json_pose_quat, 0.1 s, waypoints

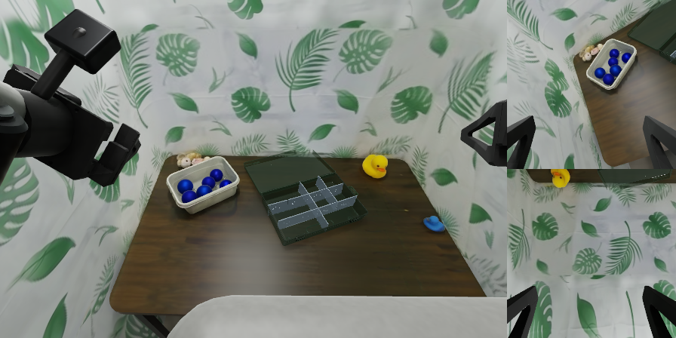R 319 -259 516, 79 -2 -61, 2 100 0, 89. L 327 257 514, 78 0 -63, -32 -86 -39, 89. Base. Camera 62 60 708, 71 0 -71, 1 -100 0
{"right": {"position": [0.319, -0.259, 0.516], "rotation": [0.439, 0.008, 0.898, -0.006], "gripper": 0.089}, "left": {"position": [0.327, 0.257, 0.514], "rotation": [0.110, -0.870, 0.236, -0.418], "gripper": 0.089}, "base": [0.000, 0.000, 0.000]}

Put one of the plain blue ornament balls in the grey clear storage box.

{"base": [0.005, -0.001, 0.000]}
